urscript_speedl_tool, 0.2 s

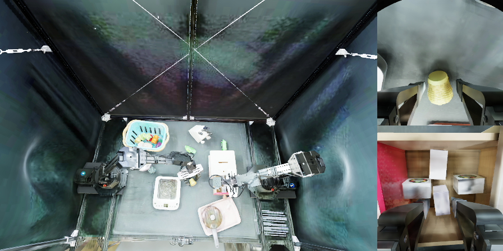R 257 1165 178, -10 99 7, 0 -7 100, 30. L 49 1199 198, 12 94 -32, 92 2 39, 45. Camera 1220, 2 90 44, 100 -2 0

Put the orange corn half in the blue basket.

speedl(in_tool([0.000, 0.000, 0.000, 0.00, 0.00, 0.00]), a=5) # right
rq_move(125) # right
speedl(in_tool([0.000, -0.002, 0.000, -0.01, 0.00, -0.01]), a=5) # left
rq_move(255) # left
